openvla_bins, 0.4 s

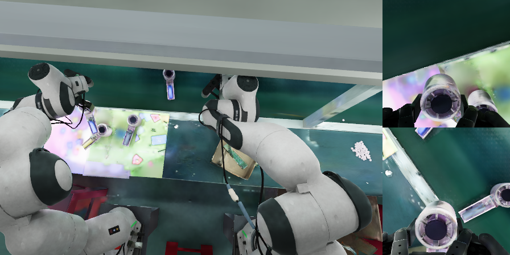R 118 -95 1093, -16 13 98, 64 -74 20, 60. L -485 -93 1113, 0 24 97, 92 38 -9, 60. Camera 1181, 0 -25 -97

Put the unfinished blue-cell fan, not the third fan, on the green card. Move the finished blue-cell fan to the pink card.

52 175 120 128 116 75 58 47 134 129 128 135 156 59
